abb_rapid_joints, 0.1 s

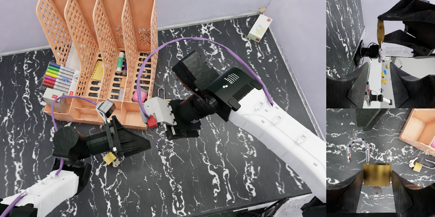R joints 29 102 93 -64 -36 -60, 295 -57 167, -7 62 -78, 100 8 -2, 48. L joints -20 105 37 64 64 -87, 274 25 156, 11 -99 -4, 2 -4 100, 36. Camera 146 -3 753, 34 -6 -94, -20 -98 -1
T_ROB_R: MoveAbsJ [28.9,101.9,92.6,-63.7,-35.6,-60.1], vmax, fine, tool0;
T_ROB_R: g_MoveTo 47.6;
T_ROB_L: MoveAbsJ [-19.7,104.9,37.0,63.9,64.0,-87.2], vmax, fine, tool0;
T_ROB_L: g_MoveTo 36.1;

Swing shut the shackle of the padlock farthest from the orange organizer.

T_ROB_R: g_MoveTo 2.0;
T_ROB_L: MoveAbsJ [-22.9,105.8,39.0,62.8,60.8,-85.9], vmax, fine, tool0;
T_ROB_L: g_MoveTo 35.6;
